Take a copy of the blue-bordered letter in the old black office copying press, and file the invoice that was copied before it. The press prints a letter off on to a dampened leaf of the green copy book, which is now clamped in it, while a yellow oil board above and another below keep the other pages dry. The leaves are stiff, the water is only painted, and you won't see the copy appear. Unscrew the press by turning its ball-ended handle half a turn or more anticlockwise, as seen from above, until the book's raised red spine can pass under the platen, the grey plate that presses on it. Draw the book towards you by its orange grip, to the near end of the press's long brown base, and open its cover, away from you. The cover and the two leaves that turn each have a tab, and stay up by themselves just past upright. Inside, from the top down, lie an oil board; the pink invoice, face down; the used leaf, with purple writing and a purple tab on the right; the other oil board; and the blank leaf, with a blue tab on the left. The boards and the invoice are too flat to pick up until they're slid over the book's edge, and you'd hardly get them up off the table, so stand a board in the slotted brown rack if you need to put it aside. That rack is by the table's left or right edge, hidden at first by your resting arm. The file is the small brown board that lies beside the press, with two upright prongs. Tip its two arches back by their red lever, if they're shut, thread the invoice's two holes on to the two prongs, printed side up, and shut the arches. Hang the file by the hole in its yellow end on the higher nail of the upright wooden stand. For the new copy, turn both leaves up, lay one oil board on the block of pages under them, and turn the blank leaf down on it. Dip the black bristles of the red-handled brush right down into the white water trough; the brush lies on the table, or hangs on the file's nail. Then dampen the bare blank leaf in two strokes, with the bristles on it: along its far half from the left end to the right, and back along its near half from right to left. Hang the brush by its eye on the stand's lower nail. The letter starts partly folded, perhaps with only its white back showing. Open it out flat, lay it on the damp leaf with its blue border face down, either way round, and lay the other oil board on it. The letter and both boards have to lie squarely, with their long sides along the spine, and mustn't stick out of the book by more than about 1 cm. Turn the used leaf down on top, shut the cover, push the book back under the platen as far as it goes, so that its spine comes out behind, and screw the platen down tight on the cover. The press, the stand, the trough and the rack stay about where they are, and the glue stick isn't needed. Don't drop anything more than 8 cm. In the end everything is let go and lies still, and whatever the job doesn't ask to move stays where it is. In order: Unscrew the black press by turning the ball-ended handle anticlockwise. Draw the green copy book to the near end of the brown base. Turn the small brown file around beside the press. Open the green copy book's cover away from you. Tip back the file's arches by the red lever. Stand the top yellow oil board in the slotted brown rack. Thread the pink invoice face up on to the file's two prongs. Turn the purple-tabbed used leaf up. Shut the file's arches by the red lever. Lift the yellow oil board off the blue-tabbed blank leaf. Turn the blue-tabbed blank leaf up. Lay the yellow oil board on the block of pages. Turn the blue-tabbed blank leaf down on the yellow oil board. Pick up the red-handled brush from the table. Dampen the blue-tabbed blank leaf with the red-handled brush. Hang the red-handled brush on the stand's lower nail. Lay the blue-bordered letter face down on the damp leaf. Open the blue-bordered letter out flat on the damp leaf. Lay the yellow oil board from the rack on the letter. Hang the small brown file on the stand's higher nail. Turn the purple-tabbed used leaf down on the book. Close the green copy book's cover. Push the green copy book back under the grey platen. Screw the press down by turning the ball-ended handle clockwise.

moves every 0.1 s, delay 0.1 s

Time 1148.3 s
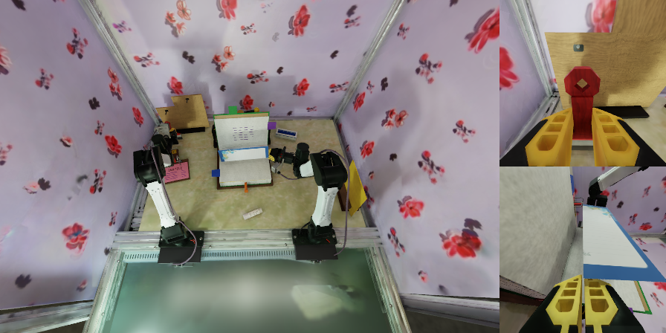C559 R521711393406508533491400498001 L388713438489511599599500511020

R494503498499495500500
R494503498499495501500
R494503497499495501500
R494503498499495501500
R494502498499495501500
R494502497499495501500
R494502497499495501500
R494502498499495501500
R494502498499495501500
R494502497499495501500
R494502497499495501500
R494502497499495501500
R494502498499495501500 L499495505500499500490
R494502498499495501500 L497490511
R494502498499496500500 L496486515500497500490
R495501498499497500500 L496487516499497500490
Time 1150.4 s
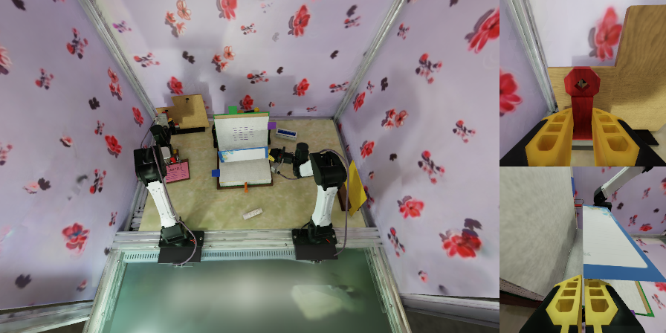C559 R520712393405508531491400498001 L387702447485506599599502515020

R496501498499497500500 L498512499496499498490
R496501499 L499510499496500499490
R498501499 L499508499497500499490
R499502499 L499507499497500499490
R500503499 L499506499
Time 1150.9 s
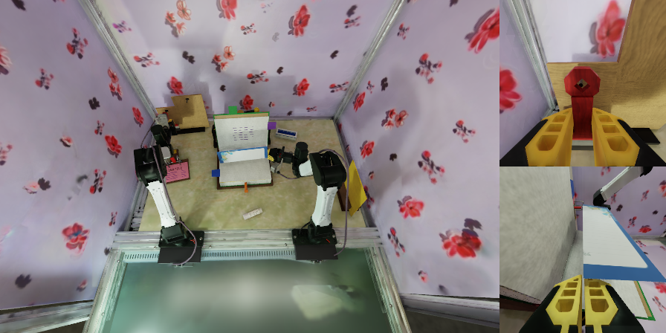C559 R519712392405508529492400498001 L386704447484508598599501516020

R500503499 L499506499
R500503500 L499506499
R500503500 L499506499
R500503500 L499505499
R500503500 L499504499
R500503500 L499503499
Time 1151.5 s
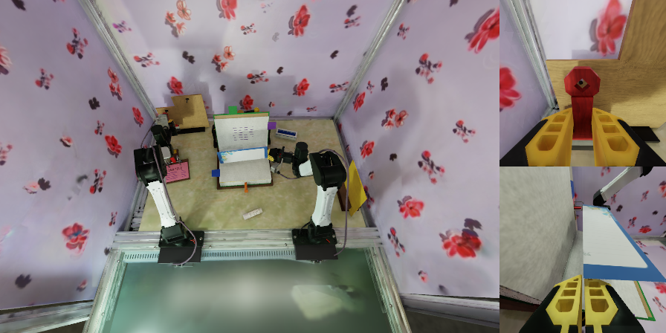C559 R519712392405508529492400498001 L386705447484509598599501516020

R500502500 L499502499
L499502499
L499502499
L499502499
hold
